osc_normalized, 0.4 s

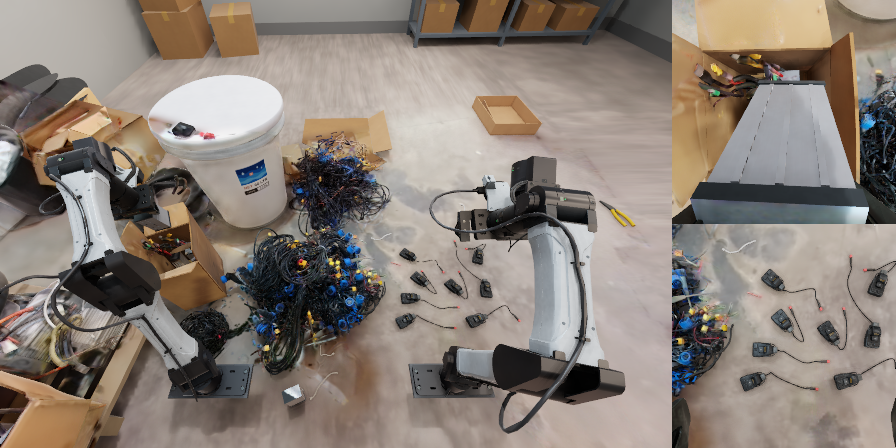R 275 -366 514, 49 -1 -87, 1 -100 1, 98. L 373 516 476, 32 14 -94, 35 -94 -2, 48. Camera -112 -26 1025, 62 1 -78, 0 -100 -1

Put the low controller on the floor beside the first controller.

[0.000, 0.000, 0.000, 0.000, 0.000, 0.000, -1.00, -0.027, -0.648, 0.002, -0.004, 0.014, -0.361, 0.33]
